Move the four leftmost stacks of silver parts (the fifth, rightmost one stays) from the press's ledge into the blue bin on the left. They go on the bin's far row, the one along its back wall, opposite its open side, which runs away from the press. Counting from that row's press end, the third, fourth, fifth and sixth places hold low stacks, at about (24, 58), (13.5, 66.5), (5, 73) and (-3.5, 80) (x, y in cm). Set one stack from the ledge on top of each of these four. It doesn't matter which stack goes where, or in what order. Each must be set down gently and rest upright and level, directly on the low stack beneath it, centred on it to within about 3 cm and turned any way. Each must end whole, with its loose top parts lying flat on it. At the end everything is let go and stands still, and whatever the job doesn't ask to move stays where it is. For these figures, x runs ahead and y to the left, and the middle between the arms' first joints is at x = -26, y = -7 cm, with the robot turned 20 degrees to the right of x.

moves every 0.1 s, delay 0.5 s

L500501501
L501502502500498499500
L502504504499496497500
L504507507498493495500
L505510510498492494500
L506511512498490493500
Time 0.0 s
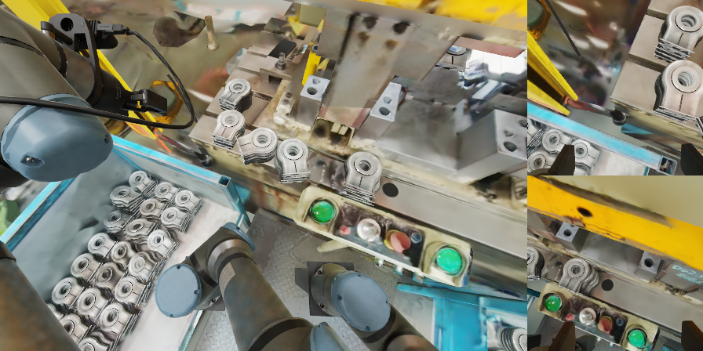C566 R614513267501588547600499498088 L431588331502588548600499499088

L508514513497488491500
L510516515496486490500
L512518516496485490500
L513520517495484490500
L515521517495483490500
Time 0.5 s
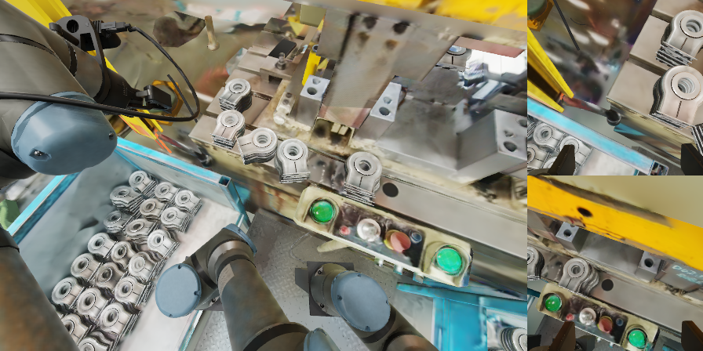C566 R614513267501588547600499498088 L432590333503589546599493508088

L517523517494482490500
L519523517494481490500
L520525517494481490500
L522526517494480491500
L523526515494481492500
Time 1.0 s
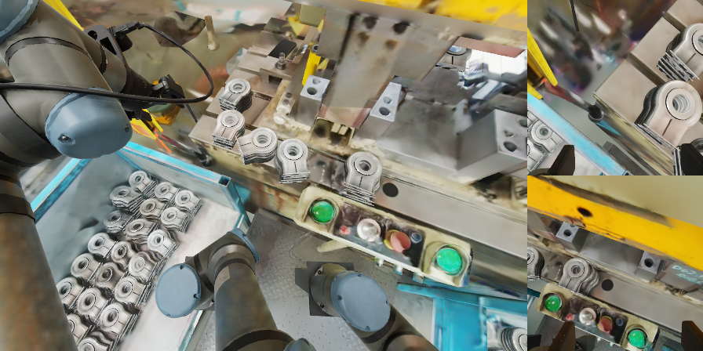C566 R614513267501588547600499498088 L437597340506590542594480528088

L524526514493481492500
L523525512493482493500
L524525512494482494500
L523524510494483495500
L523523509495484495500
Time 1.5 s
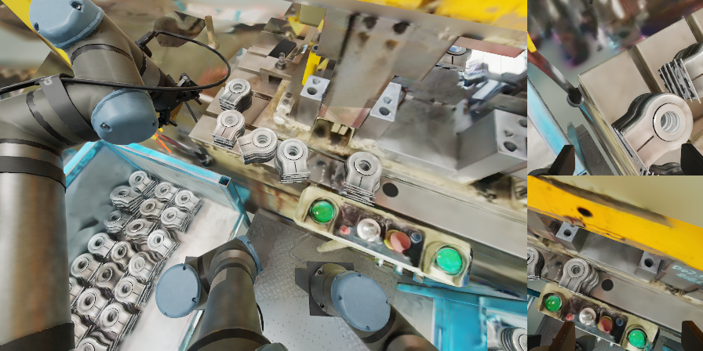C566 R614513267501588547600499498088 L446609348509593536575470559088

L521521507495486495500
L519518506496487496500
L516516504496489497500
L513513503497491498500
L510510502498494499500
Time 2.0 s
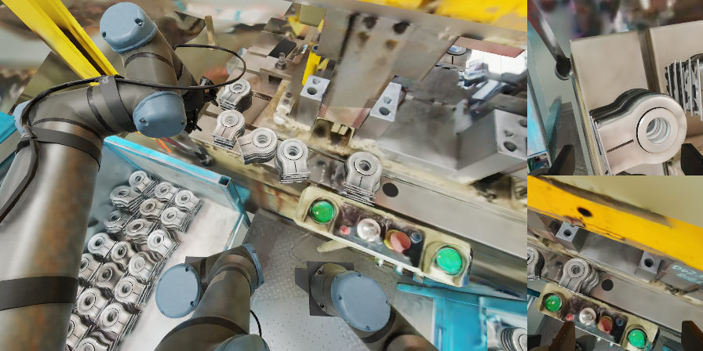C566 R614513267501588547600499498088 L456620353509595529552471580088

L506507501499496499500
L503504500
L501502500
hold
hold
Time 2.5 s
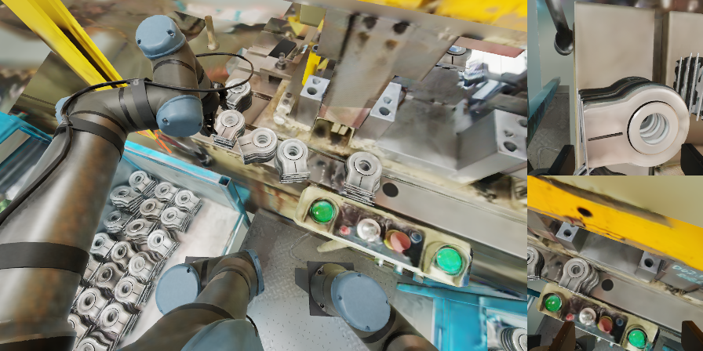C566 R614513267501588547600499498088 L464627356509596525535473590088

hold
L499506501500501500495
L497511502500501500495
L496514503500501500495
L497514502
L499515501
L500517500
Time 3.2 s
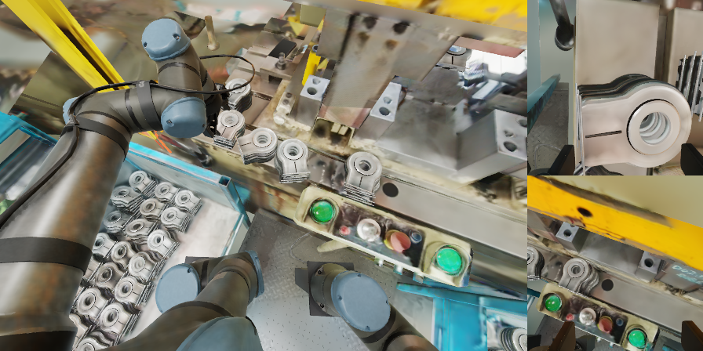C566 R614513267501588547600499498088 L465628356509596525532474591088

L500517500
L500517499
L500516500
L500516500
L500516500
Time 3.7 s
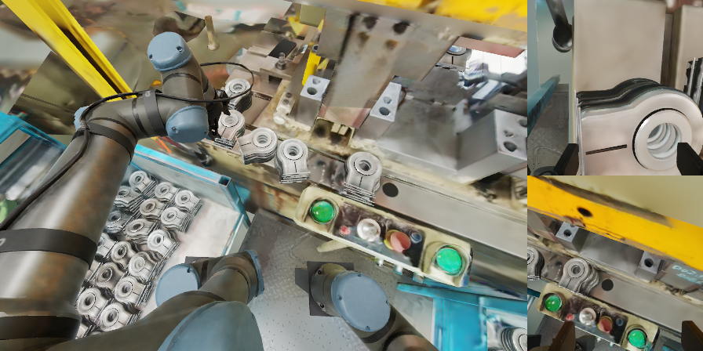C566 R614513267501588547600499498088 L464635357510596525533473591083

L500511499
L500509500
L500509501
L500511501
L500511500
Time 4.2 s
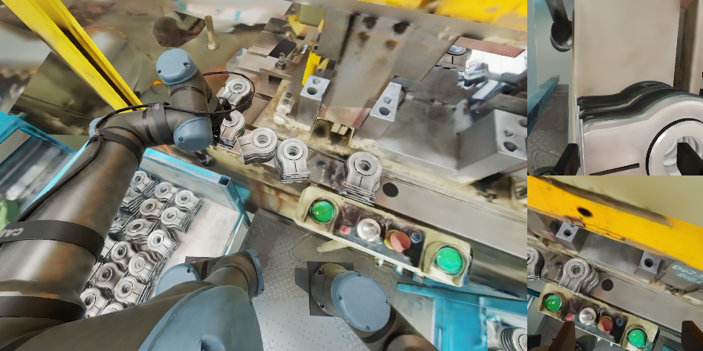C566 R614513267501588547600499498088 L464642357509596525533473591083

L500509500
L500506500
L500502500
hold
L500500499500500500460
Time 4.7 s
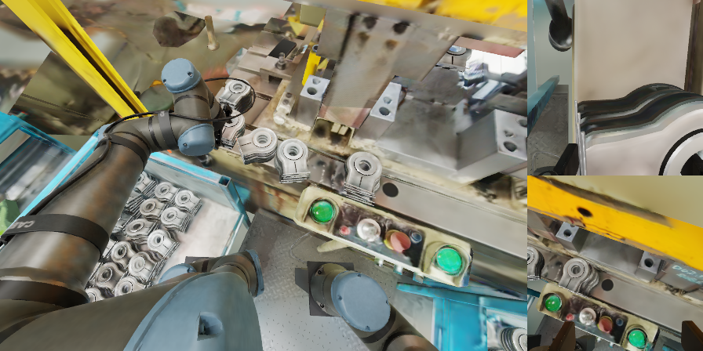C566 R614513267501588547600499498088 L464647357510596525533473591083

L500500500500500500460
L500500500500500500460
L500501500499500500460
L500501500499500500460
L500501500500500500460
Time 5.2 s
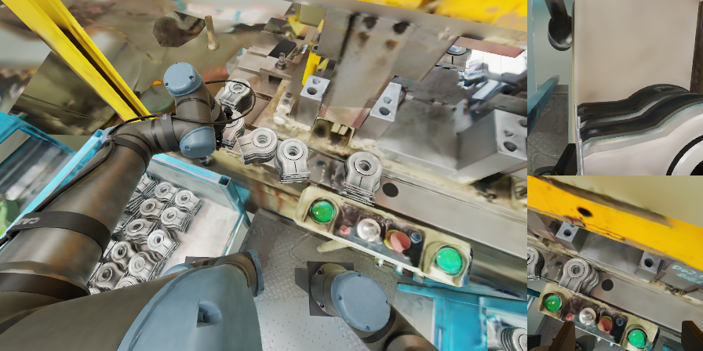C566 R614513267501588547600499498088 L464649357510596525533473591082

hold
hold
hold
hold
L500497499
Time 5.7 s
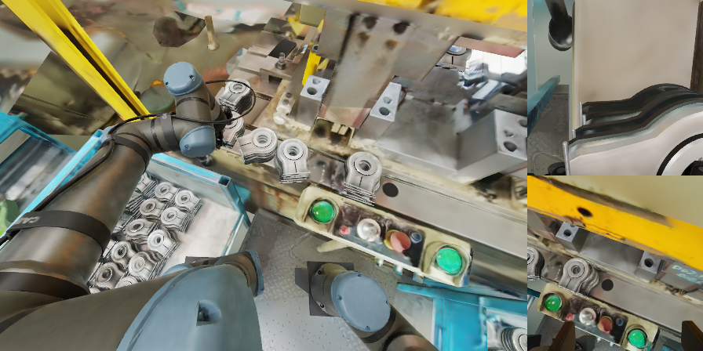C566 R614513267501588547600499498088 L464649357509597524533474591069

L500494498
L499488497
L498483497
L497481497
L497485497
L498491500
L499496501
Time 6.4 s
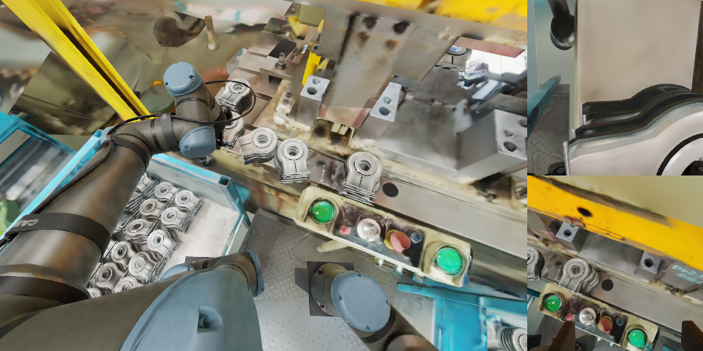C566 R614513267501588547600499498088 L464648356510597524533474591069

L500497502
L500497502
L500497502
hold
hold
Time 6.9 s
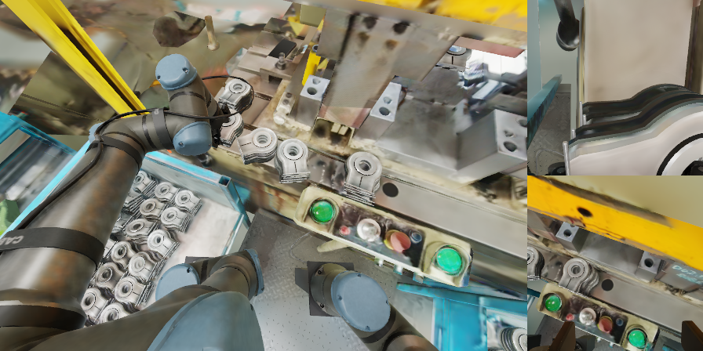C566 R614513267501588547600499498088 L463643354510597524533474591069

hold
L492498496500497500490
L472496484500488500490
L447494465499476500490
L429495446499465500490
L423499431499458500490
L428505423499455500490
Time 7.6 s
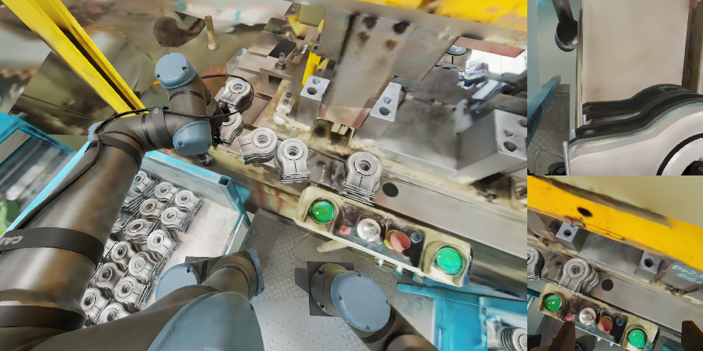C566 R614513267501588547600499498088 L463642355509596525533473591069

L440511422499455500490
L454515430500459500490
L469516444500467500490
L482512464500479500490
L493506484500490500490
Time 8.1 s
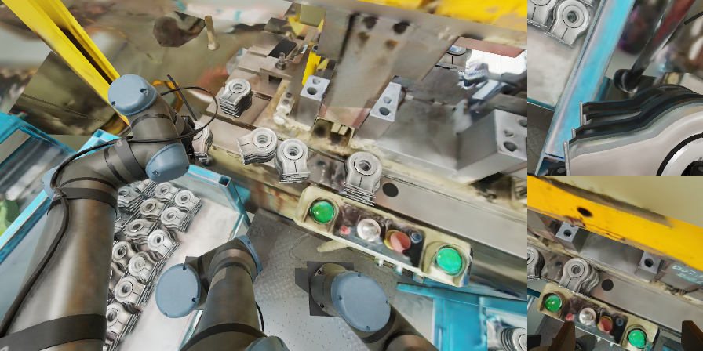C566 R614513267501588547600499498088 L437640334498597526489474596069

L498503495
hold
hold
hold
hold
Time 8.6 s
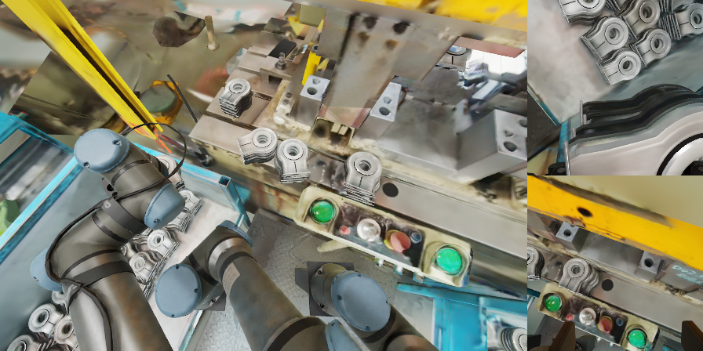C566 R614513267501588547600499498088 L421645310485596522444474578069

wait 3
L498501502
L490502505500499500490
L478503510500497500490
L464505515500495500490
L452509519500494500490
L440514521500493500490
L431520520500491500490
L423528518500490500490
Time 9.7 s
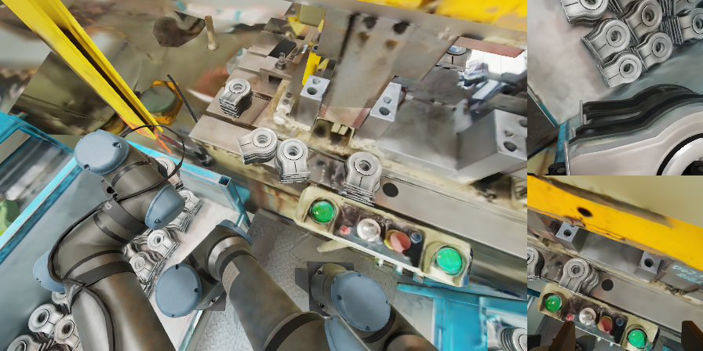C566 R614513267501588547600499498088 L419646309484596521441474576069

L417536513500489500490
L413545507500489500490
L412553501500489500490
L414561494500489500490
L418567486500489500490
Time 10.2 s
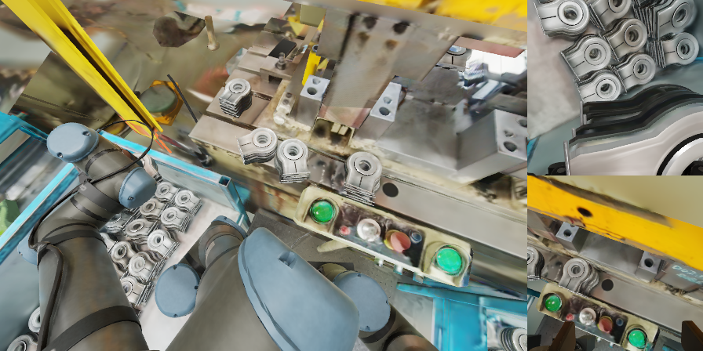C566 R614513267501588547600499498088 L394653317482597519433474569069

L424572479500489500490
L433574474500489500490
L442574471500489500490
L452572468500490500490
L462567468500491500490
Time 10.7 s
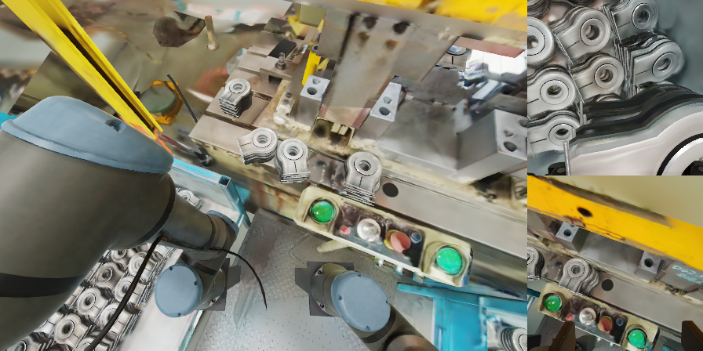C566 R614513267501588547600499498088 L355676318479597515422474557069

L472559471500493500490
L480549476500494500490
L486537481500496500490
L492522488
L496509495
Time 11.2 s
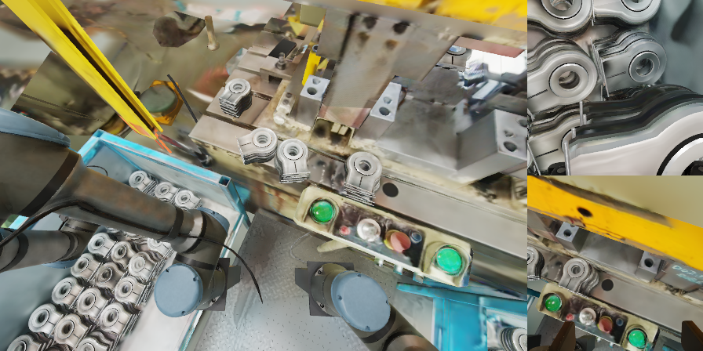C566 R614513267501588547600499498088 L327709305477597512413474543069

L499502500
hold
hold
hold
hold
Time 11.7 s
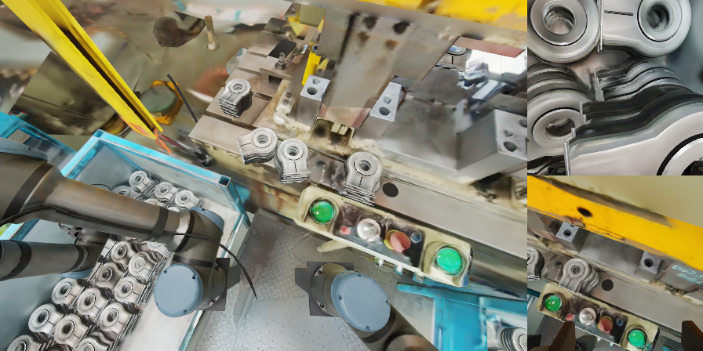C566 R614513267501588547600499498088 L320727296476597510410474536069

L498505502
L497511504
L496515505
L496515505
L496513504
L496513503
L496514503
L495516502
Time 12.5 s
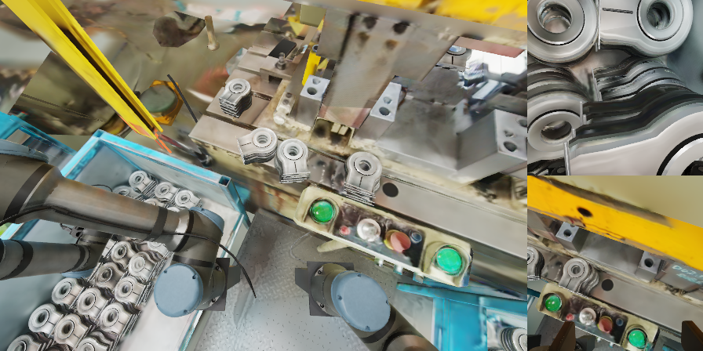C566 R614513267501588547600499498088 L319729297476597510411474536069

L495516502
L496513502
L496511502
L496510502
L497509501
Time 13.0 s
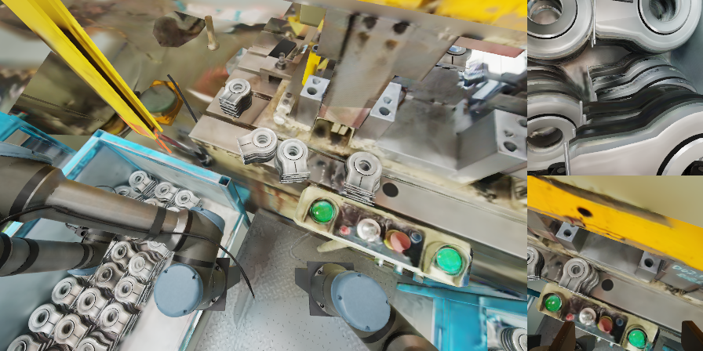C566 R614513267501588547600499498088 L317736298476597510411474536069

L499507500
L500503500
hold
L500500500500499500514
L500500500500499500514
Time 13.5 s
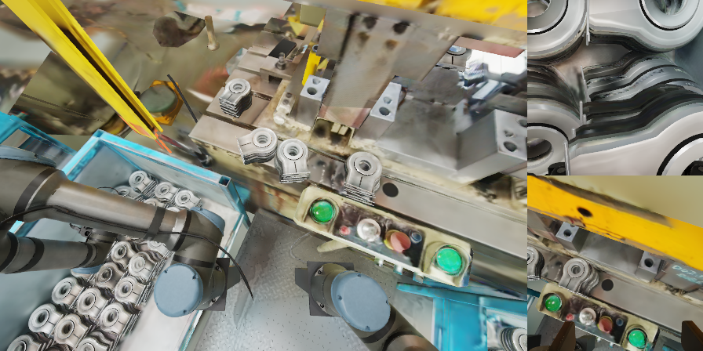C566 R614513267501588547600499498088 L315742299476597510411474536069

L500500500500500500514
L501501500500500500508
hold
hold
hold
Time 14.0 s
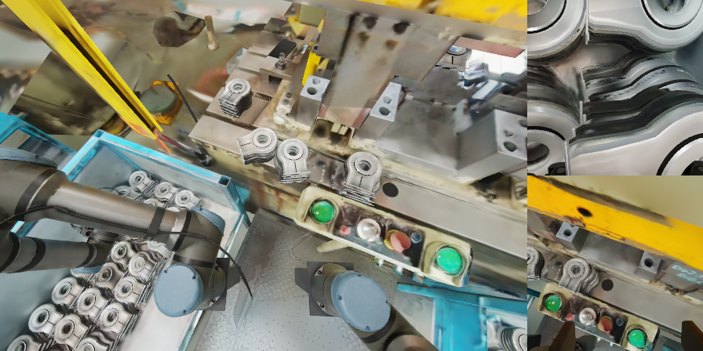C566 R614513267501588547600499498088 L315743299476597510410474536072

hold
hold
hold
hold
L500495500499500497500
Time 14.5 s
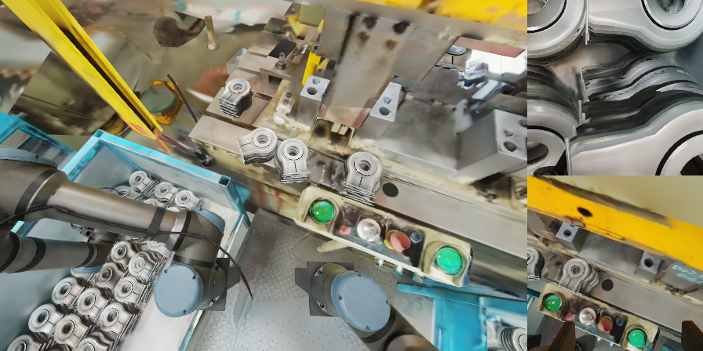C566 R614513267501588547600499498088 L315743299476597510410474536083

L501490499497500494500
L498488500496500490500
L496491501496500490500
L495489502498500493500
L497485501
L499482500
L500482500
L500482500
L499481500
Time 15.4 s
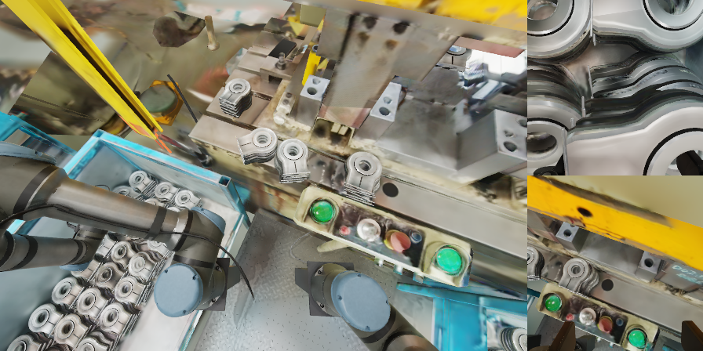C566 R614513267501588547600499498088 L315740299488599505408487537083

L499482500
L500482500
L500487500
L500493500
L499498500
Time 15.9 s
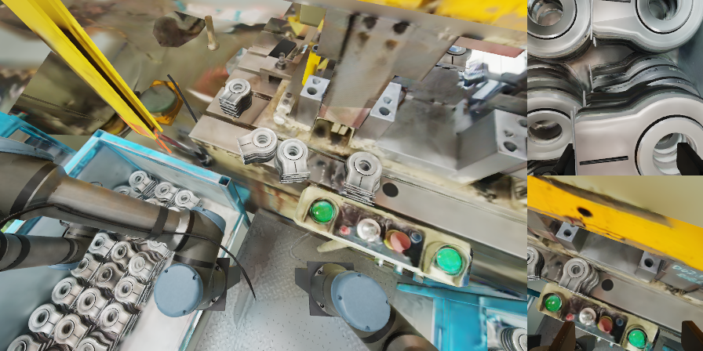C566 R614513267501588547600499498088 L315733299489599505408488537083

hold
hold
hold
hold
hold
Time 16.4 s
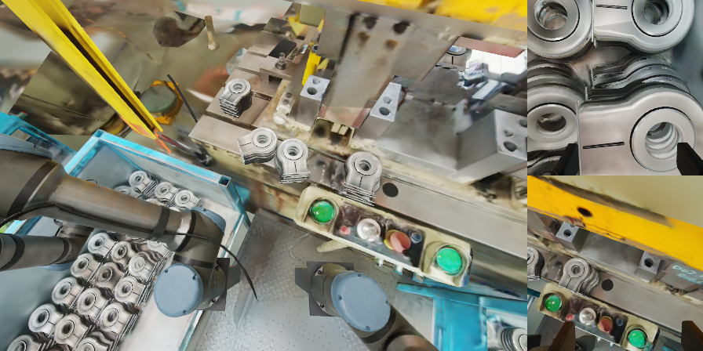C566 R614513267501588547600499498088 L315728299489599505408488537083

L501495502
L506485509500502501500
L514470520500504501500
L524455531500506502500
L535441538500507502500
L547431542500509502500
L559424544501510502500
L571421543501511503500
L583421538502511503500
L593423530502512503500
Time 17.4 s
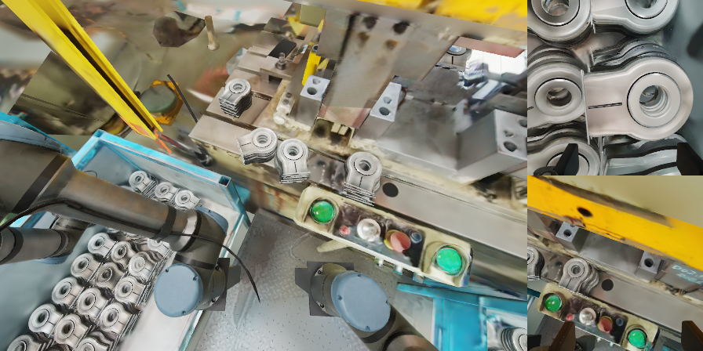C566 R614513267501588547600499498088 L321716307487599506410486541083

L600427521502512503500
L604434511502513503500
L603443501502513503500
L600453491502512502500
L594462483502511502500
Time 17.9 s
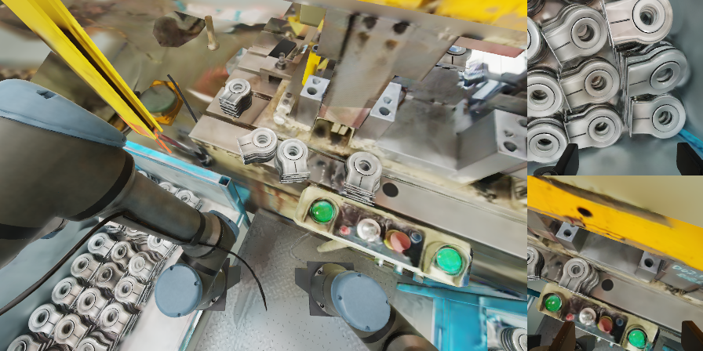C566 R614513267501588547600499498088 L351681326485598510419482555083

L586470477502510502500
L575478475503510502500
L562485475502509501500
L549491477502507500500
L536495482501505500500
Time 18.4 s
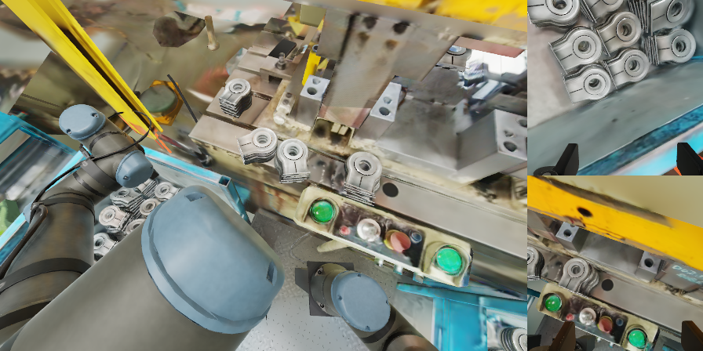C566 R614513267501588547600499498088 L393656329483597516431477568083

L522498489
L510500495
L502501498
hold
hold
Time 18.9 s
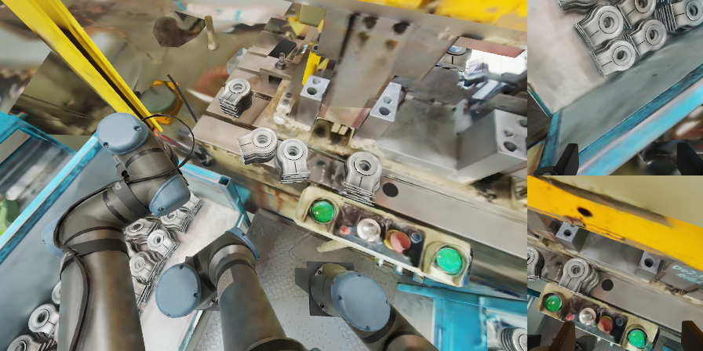C566 R614513267501588547600499498088 L427645318484596522442473577083

hold
L501497504500503500500
L503488518499509500500
L507475538499518500500
L512466559499526500500
L519462576499533500500
L528464589499538500500
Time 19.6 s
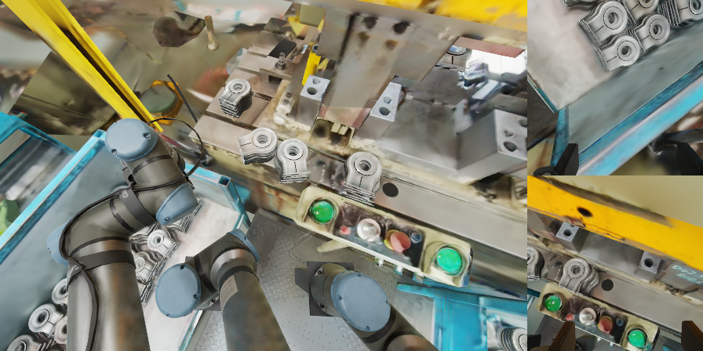C566 R614513267501588547600499498088 L431645316484596523444472578083

L538469597499541500500
L548477600500542499500
L555487597500540499500
L559496588501537499500
L557503574501532500500
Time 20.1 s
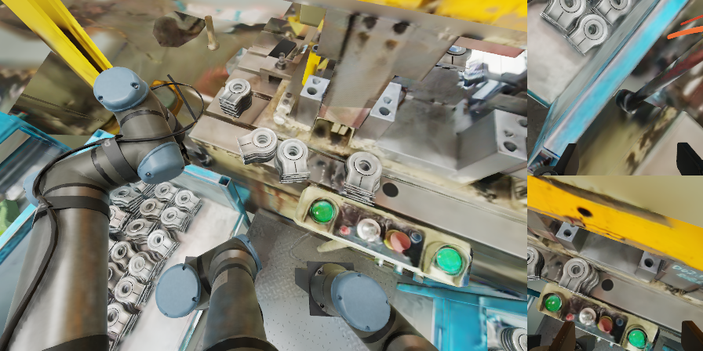C566 R614513267501588547600499498088 L435634334491596525469473591083

L548506555501525500500
L532506534501515500500
L515503515500507500500
L504501504
hold
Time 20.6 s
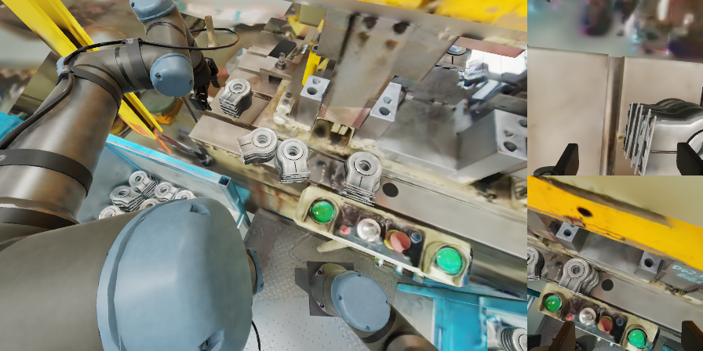C566 R614513267501588547600499498088 L458624382510596525534473590083

hold
hold
L499505501500499500500
L498510501500498500500
L499515500
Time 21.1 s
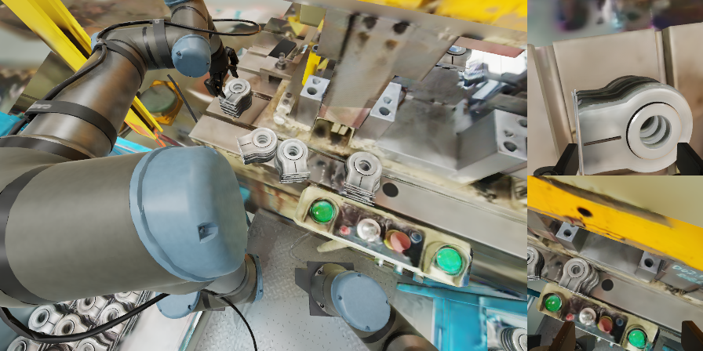C566 R614513267501588547600499498088 L469626393514596523550473582083

L499516500
L500517500
L500517501
L500518500
L500517500
L500517500
L500516500
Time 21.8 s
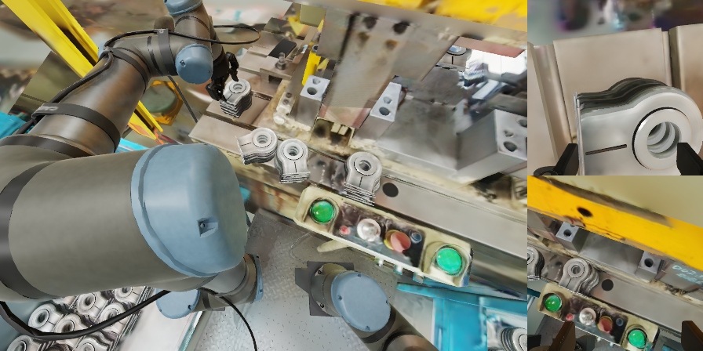C566 R614513267501588547600499498088 L468630393514596524549472583083

L500513500
L500512500
L500511501
L500512500
L500511500
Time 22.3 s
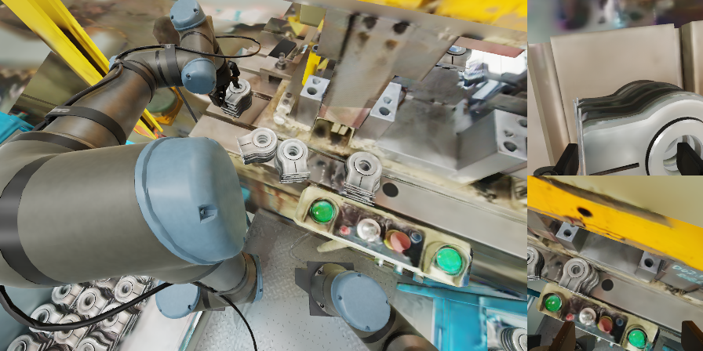C566 R614513267501588547600499498088 L468638394514596524549472583083

L500510500
L500507500
L500503500
hold
L500501500500499500460
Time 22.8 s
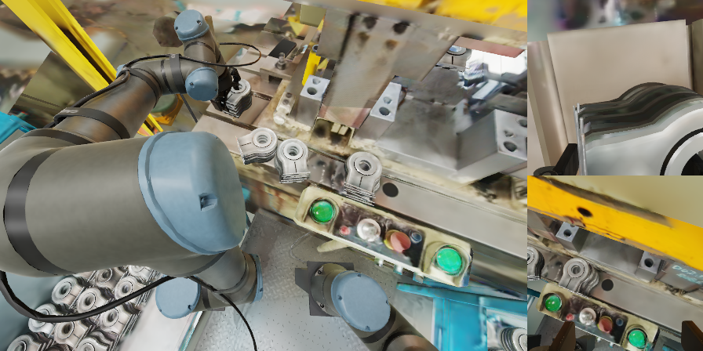C566 R614513267501588547600499498087 L468643394514596524548472583083

L500501500500499500460
L500501500500500500460
L500499499500500500460
L500499500500500500460
L500499499500500499460
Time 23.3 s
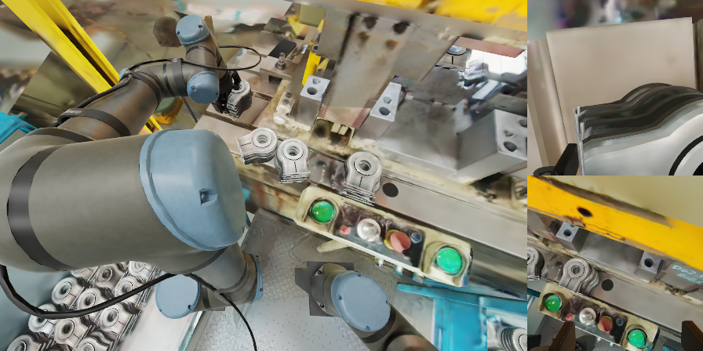C566 R614513267501588547600499498087 L468645394514596524548472583082

hold
hold
hold
hold
L500496500
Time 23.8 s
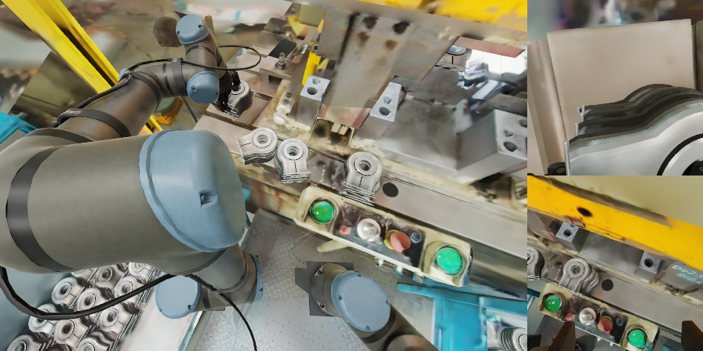C566 R614513267501588547600499498087 L468645394514596524548472583069

L500493500
L502487498
L503483498
L504481497
L503485498
L501490500
L500495501
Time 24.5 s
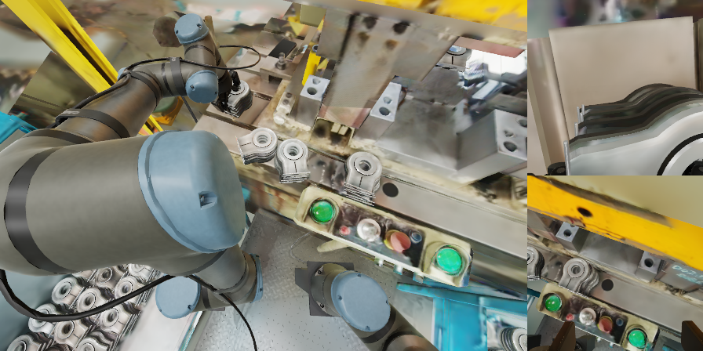C566 R614513267501588547600499498087 L468644393515596523548472583069

L500497502
L500497501
L500497501
L500498501
hold
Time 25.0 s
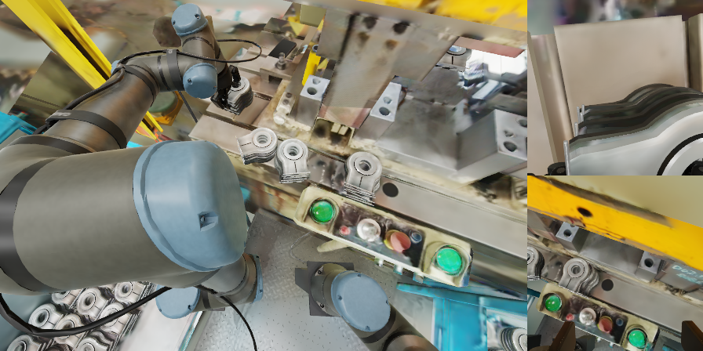C566 R614513267501588547600499498087 L470639392515596523548472583069

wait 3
L496497497500498501490
L484492486500493501490
L467485468499487500490
L451481449499480500490
L444478434499474500490
L442481421499469500490
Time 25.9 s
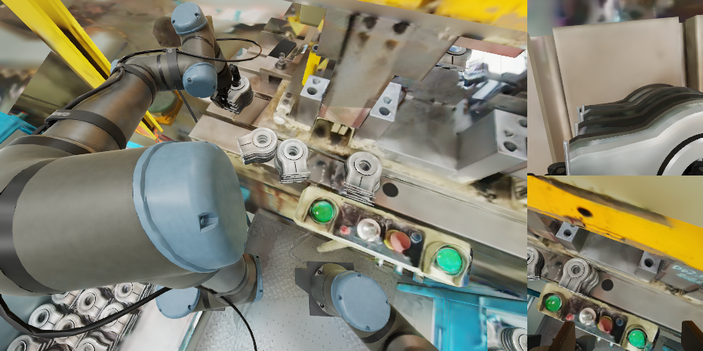C566 R614513267501588547600499498087 L469638392514596524548472583069

L444488411499467500490
L450497405499465500490
L459506404500464500490
L469514408500465500490
L478521417500467500490
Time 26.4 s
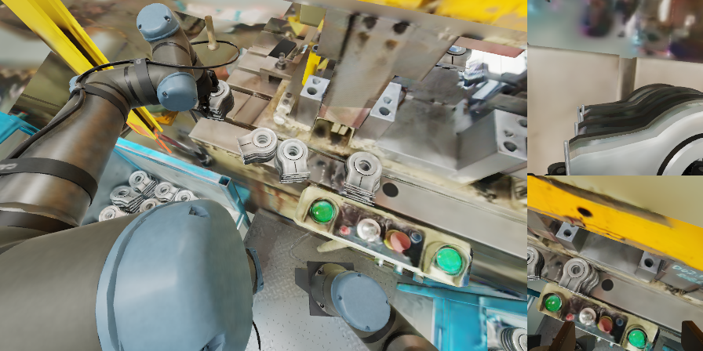C566 R614513267501588547600499498087 L452630373507596527524473593069

L485526428500471500490
L490527442500475500490
L494523457500481500490
L497516474500488500490
L499508489500495499490
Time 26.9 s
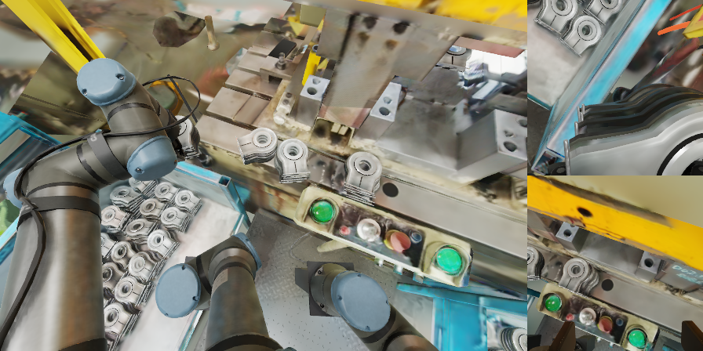C566 R614513267501588547600499498087 L433630331492596526472473592069

L500504497
hold
hold
hold
L497501501
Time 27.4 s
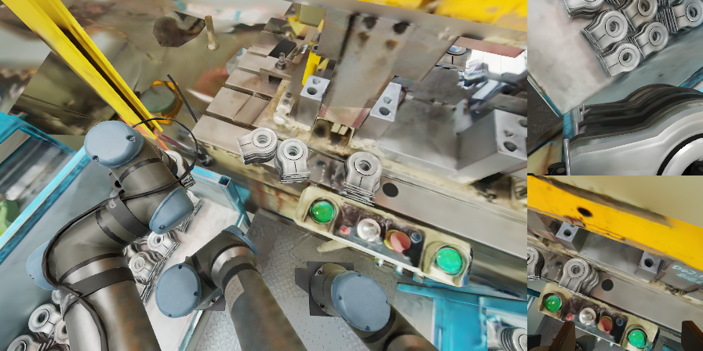C566 R614513267501588547600499498087 L429639310484596523445472578069

L488503505500498500490
L474505512500496500490
L458508518500494500490
L444512520500494500490
L431518520500492500490
L419524517500491500490
L408532511500490500490
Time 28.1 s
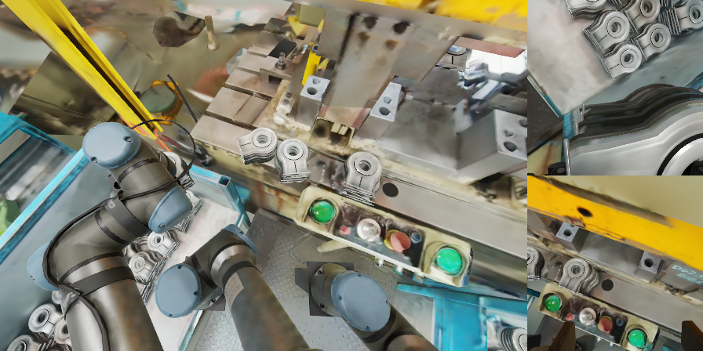C566 R614513267501588547600499498087 L427641310484596522443472577069

L400540502500490500490
L396548492500489500490
L395555481500488500490
L398562469500488500490
L403568457500488500490
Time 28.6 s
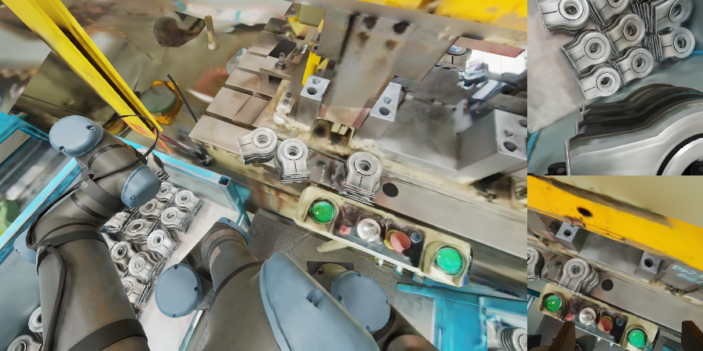C566 R614513267501588547600499498087 L398648318481596520434473570069

L413571448500488500490
L424573441500489500490
L437573438500489500490
L449570437500490500490
L461565440500491500490
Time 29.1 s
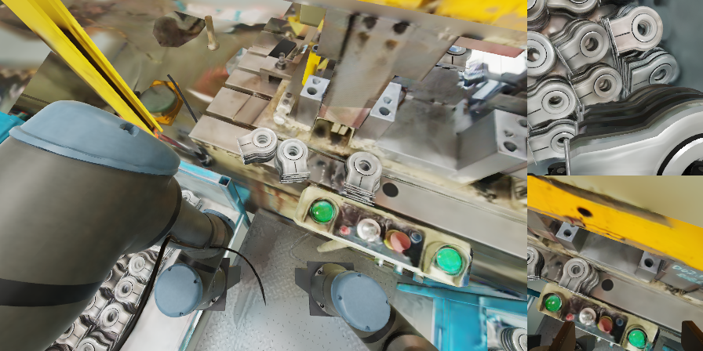C566 R614513267501588547600499498087 L355669313478596517424472558069

L472556447500493500490
L482546456501494500490
L488535467501495500490
L494522479
L497509492
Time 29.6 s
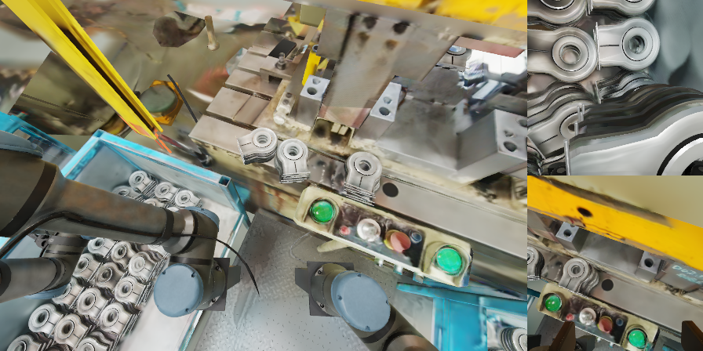C566 R614513267501588547600499498087 L320705284475596512414472543069

L500502498
hold
hold
hold
L498505502
